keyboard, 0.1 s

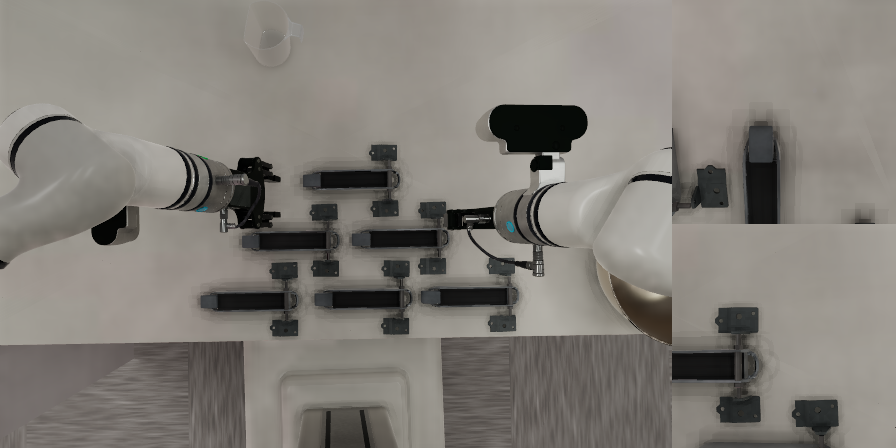R 175 626 24, -15 99 1, 99 15 4, 25. L -88 633 56, 33 95 0, 0 0 100, 44. Camera 720, 0 100 3, 100 0 0

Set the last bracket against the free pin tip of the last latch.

R> d15 r5 s2 j2 L> a27 r6 s11
